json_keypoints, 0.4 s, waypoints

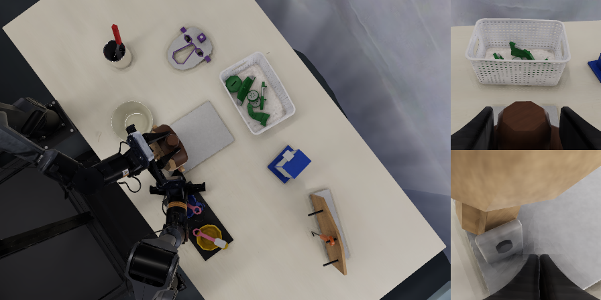R 229 -53 19, 42 65 -63, 84 -54 0, 0. L 276 -1 235, 87 -7 -48, -8 -100 0, 42. Camera 348 -131 1175, 3 3 -100, 80 -60 0
{"right": {"points": [178.4, -131.2, 95.0, 220.7, -48.0, 18.9, 237.4, -58.8, 19.0]}, "left": {"points": [171.3, 7.8, 293.3, 273.4, -31.9, 235.2, 278.6, 30.3, 235.5]}}

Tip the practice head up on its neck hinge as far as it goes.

{"right": {"points": [177.2, -134.6, 90.3, 218.1, -54.6, 10.2, 234.8, -65.6, 10.2]}, "left": {"points": [162.6, 7.6, 294.1, 262.0, -43.9, 235.1, 271.6, 36.0, 236.5]}}
